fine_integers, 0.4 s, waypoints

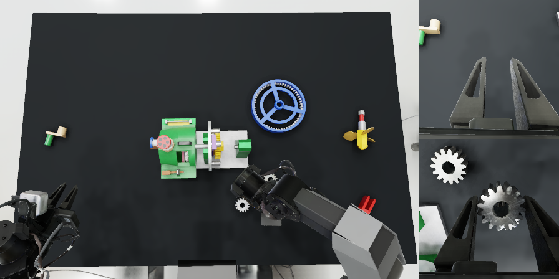R 260 -157 84, -3 -14 -99, -100 2 2, 42. L 297 340 191, 78 -12 -61, -15 -99 0, 21. Camera 325 3 853, 14 0 -99, 0 -100 0
26032,-15707,8395,21193,-21492,1281,4186,29722,33962,19052,27525,-2119,13435,2142

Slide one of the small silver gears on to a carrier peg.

31642,-13236,13155,23052,-23871,-4076,0,29726,33947,19058,27513,-2120,13432,2144
